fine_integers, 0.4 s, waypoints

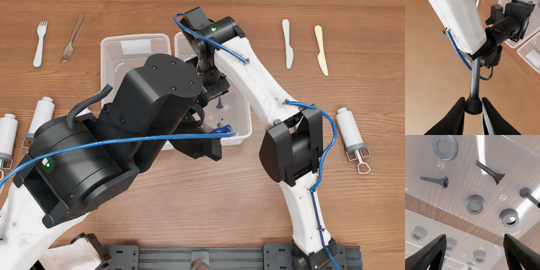R 410 -1 105, 4 9 -99, -86 -51 -8, 60. L 268 38 444, 78 -31 -54, -21 69 -70, 18. Camera 22 35 892, 32 -4 -95, -1 -100 4
40967,-76,10458,-26419,15015,162,5988,26780,3833,44436,-6555,21488,-7679,1804

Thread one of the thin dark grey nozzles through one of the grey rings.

41233,398,8000,-23966,19832,471,6061,26375,3446,45047,-6290,21505,-8062,1129
